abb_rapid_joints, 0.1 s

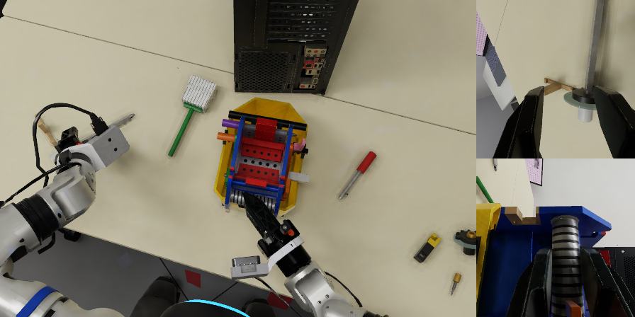R joints -48 -66 77 -37 -28 23 -21, 272 14 168, 60 80 2, -2 -1 100, 21. L joints -59 89 -65 -17 -55 60 13, 305 345 92, 58 46 -68, -44 -52 -73, 40. Camera 81 -28 942, 31 10 -95, 30 -96 0
T_ROB_R: MoveAbsJ [-47.9,-65.6,76.6,-37.3,-27.8,23.5,-21.1], vmax, fine, tool0;
T_ROB_R: g_MoveTo 20.8;
T_ROB_L: MoveAbsJ [-59.1,88.9,-64.8,-16.7,-55.1,60.5,13.1], vmax, fine, tool0;
T_ROB_L: g_MoveTo 39.7;

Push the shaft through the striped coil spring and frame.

T_ROB_R: g_MoveTo 0.0;
T_ROB_L: MoveAbsJ [-51.9,99.5,-67.0,-20.1,-50.5,40.2,9.3], vmax, fine, tool0;
T_ROB_L: g_MoveTo 39.8;
